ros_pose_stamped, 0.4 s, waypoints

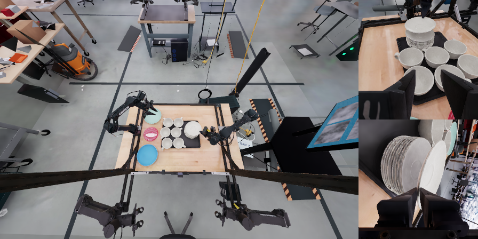R -17 -199 128, 44 72 -54, 25 48 84, 4. L 130 224 241, -27 -84 -47, -95 30 2, 32. Camera -301 4 1055, 41 0 -91, 0 -100 0
right_pose: {position: {x: -0.0171, y: -0.1987, z: 0.1285}, orientation: {x: 0.222, y: 0.849, z: 0.458, w: 0.141}}
right_gripper: {position: 0.0039}
left_pose: {position: {x: 0.1298, y: 0.2241, z: 0.2405}, orientation: {x: 0.511, y: -0.688, z: 0.299, w: 0.419}}
left_gripper: {position: 0.0317}

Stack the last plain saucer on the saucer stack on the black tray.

right_pose: {position: {x: -0.0126, y: -0.1922, z: 0.1009}, orientation: {x: 0.216, y: 0.854, z: 0.449, w: 0.152}}
right_gripper: {position: 0.0000}
left_pose: {position: {x: 0.1297, y: 0.2241, z: 0.2405}, orientation: {x: 0.511, y: -0.688, z: 0.299, w: 0.420}}
left_gripper: {position: 0.0321}
